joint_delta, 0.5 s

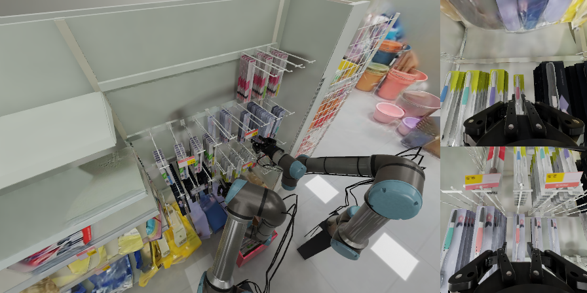R joints 108 -81 122 -210 -108 3, 584 -110 960, 98 0 -18, 0 100 0, 53. L joints 37 -40 129 -255 -44 -10, 582 120 681, 98 -11 -17, 11 99 0, 16. Camera 70 433 1690, 58 -34 -74, -50 -86 0

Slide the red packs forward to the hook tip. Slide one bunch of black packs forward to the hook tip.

R490540450510510498499 L543504449538458515499
